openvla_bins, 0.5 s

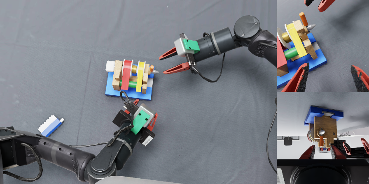R 76 -76 849, -89 33 33, 26 94 -24, 38. L 17 51 831, 43 -56 71, 81 59 -2, 55. Camera 921, 0 -22 -97

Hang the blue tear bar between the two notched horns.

147 138 119 93 157 127 209 115 130 129 138 98 166 143
